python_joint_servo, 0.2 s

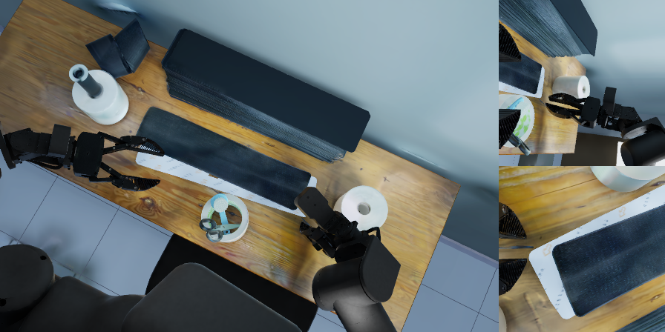R joints -7 -33 48 -124 28 72 55, 296 -87 35, 12 32 -94, 95 -33 1, 20. L joints 120 83 60 -107 43 -46 -28, 238 250 217, 32 -89 -34, -94 -34 0, 50. Camera 161 6 1133, 17 9 -98, 44 -90 0
right.servo_j([-0.122, -0.570, 0.832, -2.171, 0.482, 1.258, 0.952])
right.gripper.move(0.020)
left.servo_j([2.099, 1.455, 1.045, -1.861, 0.757, -0.810, -0.497])
left.gripper.move(0.050)

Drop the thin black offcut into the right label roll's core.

right.servo_j([-0.114, -0.563, 0.825, -2.148, 0.475, 1.236, 0.940])
